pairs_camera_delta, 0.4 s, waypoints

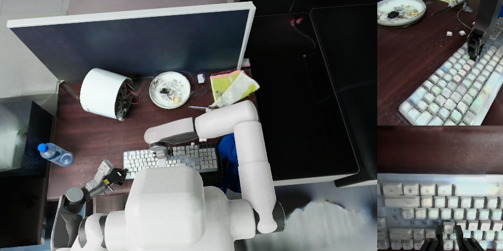R -110 144 1171, 1 35 94, -100 9 -2, 18. L -284 205 1162, 54 -28 79, 71 65 -25, 0. Camera 1188, -2 -35 -94

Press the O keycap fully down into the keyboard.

R: position x=+0 y=+1 z=-1 rotation rx=+0.0 ry=+0.1 rz=+0.0 grip=+12 | L: position x=+0 y=+0 z=+0 rotation rx=+0.1 ry=+0.0 rz=+0.0
